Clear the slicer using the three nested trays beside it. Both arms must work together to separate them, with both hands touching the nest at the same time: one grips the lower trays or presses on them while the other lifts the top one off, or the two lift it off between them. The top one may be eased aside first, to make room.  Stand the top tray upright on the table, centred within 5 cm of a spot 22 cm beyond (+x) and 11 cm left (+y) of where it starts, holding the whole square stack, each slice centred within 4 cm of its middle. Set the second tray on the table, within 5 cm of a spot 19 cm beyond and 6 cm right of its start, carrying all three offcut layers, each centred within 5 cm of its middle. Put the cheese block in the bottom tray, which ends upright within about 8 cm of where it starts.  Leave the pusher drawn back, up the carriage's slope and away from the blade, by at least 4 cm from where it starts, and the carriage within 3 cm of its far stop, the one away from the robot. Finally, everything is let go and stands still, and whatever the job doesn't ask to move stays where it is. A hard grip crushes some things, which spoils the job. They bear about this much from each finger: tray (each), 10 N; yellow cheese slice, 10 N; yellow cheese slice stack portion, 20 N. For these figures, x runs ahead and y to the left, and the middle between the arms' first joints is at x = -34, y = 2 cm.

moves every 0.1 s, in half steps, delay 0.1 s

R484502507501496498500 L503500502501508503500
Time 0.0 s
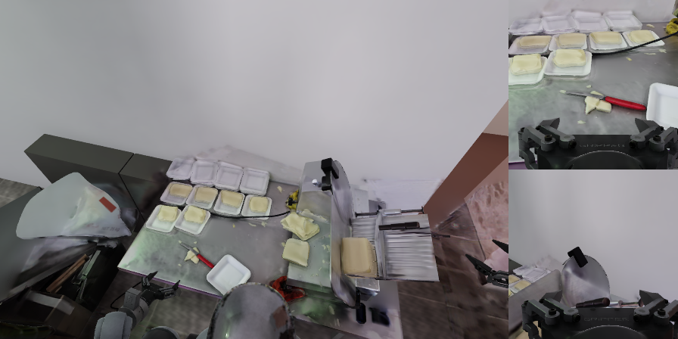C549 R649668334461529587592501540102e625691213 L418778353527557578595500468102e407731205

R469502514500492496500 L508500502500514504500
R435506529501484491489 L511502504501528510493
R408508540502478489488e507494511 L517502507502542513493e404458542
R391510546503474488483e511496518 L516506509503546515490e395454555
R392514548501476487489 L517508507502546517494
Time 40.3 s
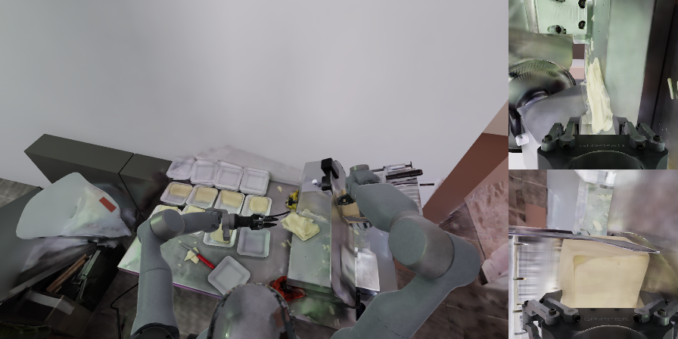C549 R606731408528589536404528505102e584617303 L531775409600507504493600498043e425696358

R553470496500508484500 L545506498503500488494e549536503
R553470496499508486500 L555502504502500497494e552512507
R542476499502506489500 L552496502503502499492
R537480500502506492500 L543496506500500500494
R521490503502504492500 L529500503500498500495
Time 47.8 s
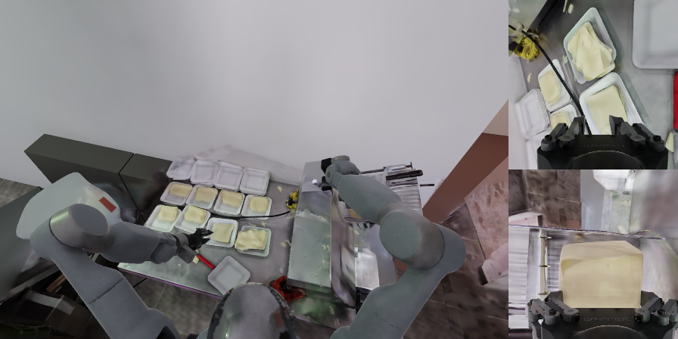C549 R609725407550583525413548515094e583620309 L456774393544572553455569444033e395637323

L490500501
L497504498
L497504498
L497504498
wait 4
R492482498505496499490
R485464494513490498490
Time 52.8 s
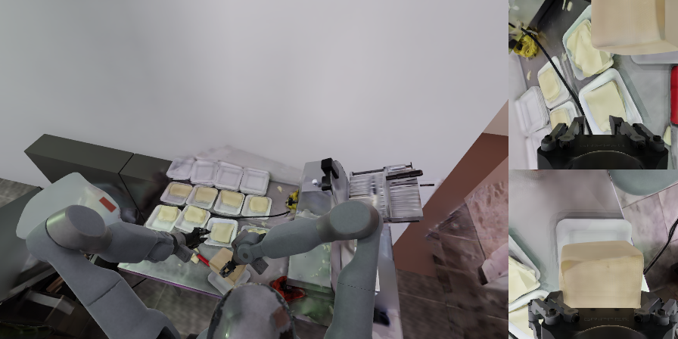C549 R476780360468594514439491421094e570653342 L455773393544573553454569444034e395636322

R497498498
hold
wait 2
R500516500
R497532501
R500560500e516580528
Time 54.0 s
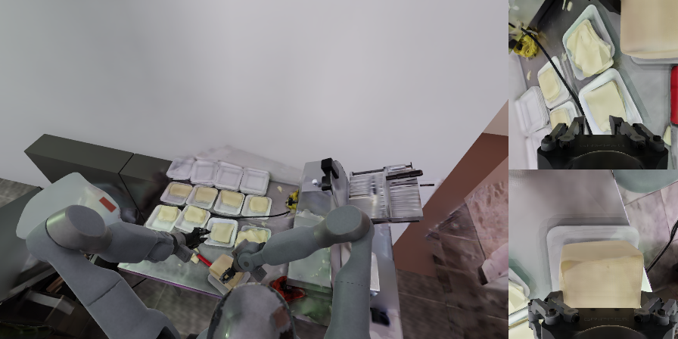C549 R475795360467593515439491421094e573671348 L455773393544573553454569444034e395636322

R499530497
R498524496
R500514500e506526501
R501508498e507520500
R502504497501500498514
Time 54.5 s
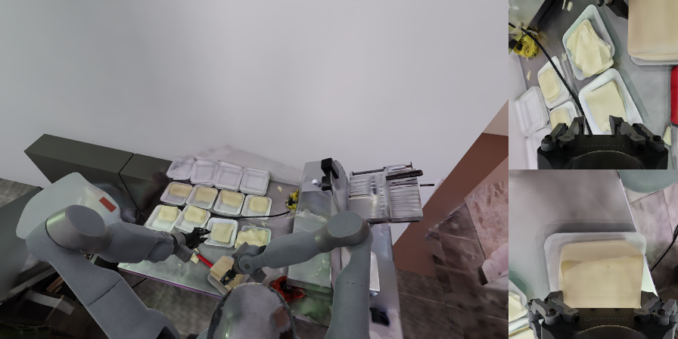C549 R474800360466593515439491421094e576681348 L455773393544573553454569444034e395636322

R504504498501498498509
R502504497501498498507
R505506496e504510500
R507488495e511502497
R504470493
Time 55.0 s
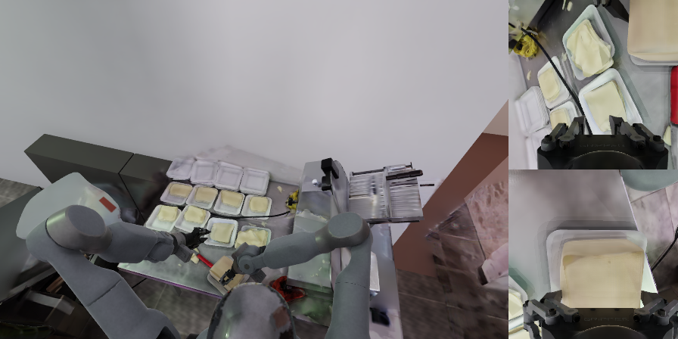C549 R474800361467593516439491421101e577682348 L455773393544573553454569444034e395636322

R501446498
R501434498
R502418501
R501408498
R501426503
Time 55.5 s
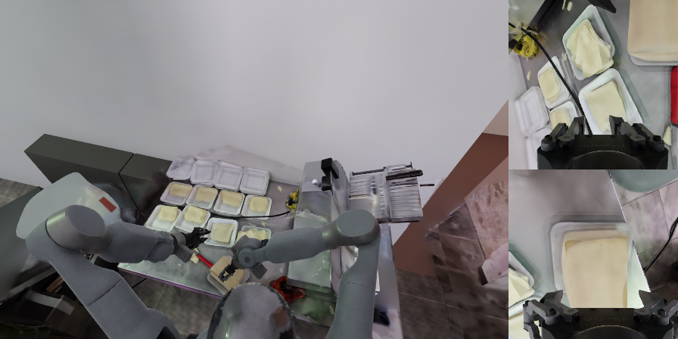C549 R474784360467593515439491422101e580674346 L455773393544573553454569444034e395636322

R502454501
R505482499
R503496499
R504502498
R504502498
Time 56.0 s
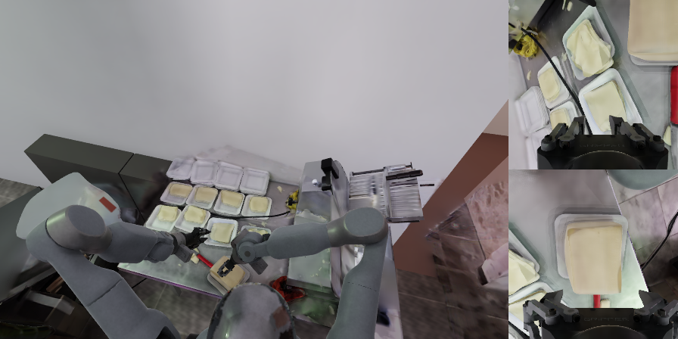C549 R474776360466593516439491421101e582668344 L455773393544573553454569444034e395636322

R504502498
R504502498
hold
hold
hold
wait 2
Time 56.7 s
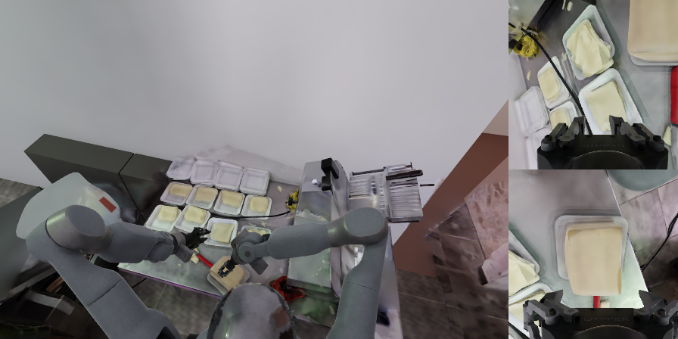C549 R474776360467593516439492421101e582668344 L455773393544573553454569444034e395636322

hold
hold
hold
hold
hold
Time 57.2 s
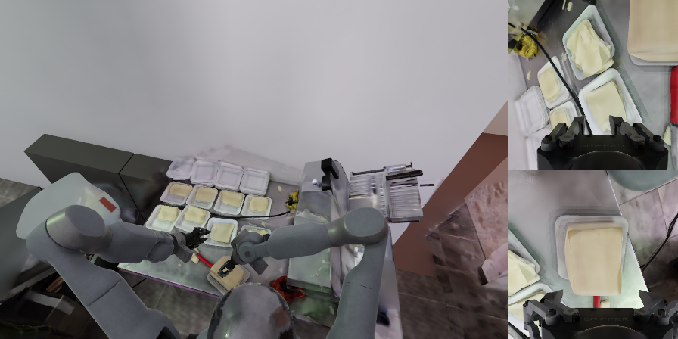C549 R474776360467593516439492421101e582668344 L455773393544573553454569444034e395636322

hold
hold
hold
hold
hold
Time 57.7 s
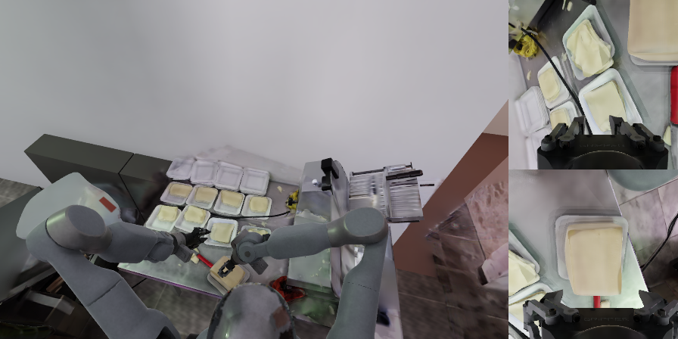C549 R474776360467593516439492421101e582668344 L455773393544573553454569444034e395636322

done
